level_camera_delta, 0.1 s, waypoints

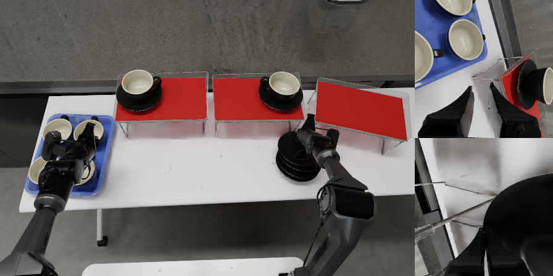R 373 872 510, 10 76 64, -13 65 -75, 0. L -319 741 391, -7 68 73, 31 -68 66, 18. Camera 936, 3 88 48, 100 -3 0

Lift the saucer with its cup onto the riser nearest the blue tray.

R503493496502501499500 L478547467476502504501
